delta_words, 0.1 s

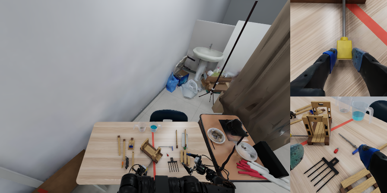R 322 1035 334, -75 21 63, 64 0 77, 79. L 8 1196 291, 50 63 60, 77 0 -64, 22. Camera 1221, 0 71 71, 100 -1 0

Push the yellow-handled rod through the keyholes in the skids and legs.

R right 0 tipaway 0 open 1 L right 3 down 3 away 5 tipleft 1 close 22
